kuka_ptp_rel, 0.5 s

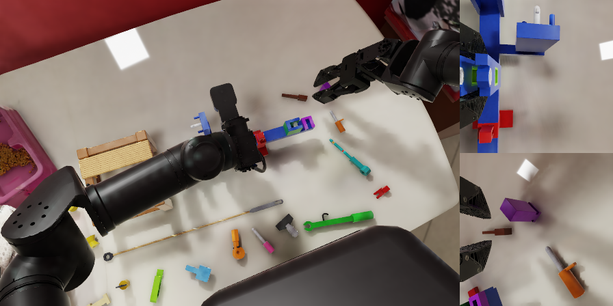R joints -69 -54 115 -66 123 -1 -31, 468 -328 63, 23 45 -86, -86 50 3, 31. L joints -57 16 -93 -88 124 9 73, 385 -50 89, 26 -1 -96, -3 -100 0, 36. Camera 168 29 942, 23 -8 -97, -33 -94 0

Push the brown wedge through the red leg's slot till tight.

R: PTP_REL {A1 0.11, A2 0.51, A3 0.28, A4 0.35, A5 0.58, A6 0.21, A7 0.47}
R: GRIP(30.2)
L: GRIP(0.0)
